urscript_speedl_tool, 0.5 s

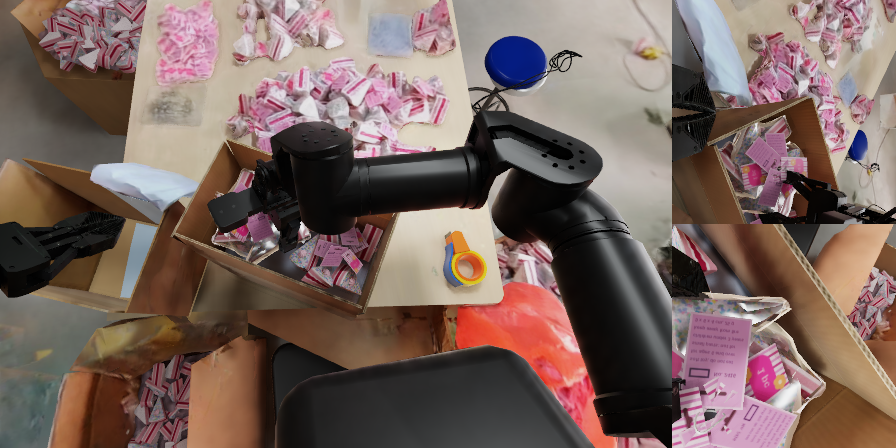R -128 701 197, -26 96 -14, -51 -2 86, 47. L -356 539 170, 44 69 57, 75 6 -66, 0. Camera 1030, 0 95 30, 100 0 0

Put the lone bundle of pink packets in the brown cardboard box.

speedl(in_tool([-0.013, -0.002, 0.051, 0.00, 0.00, 0.00]), a=5) # right
rq_move(240) # right
speedl(in_tool([0.025, -0.011, 0.054, -0.12, -0.05, 0.14]), a=5) # left
rq_move(255) # left
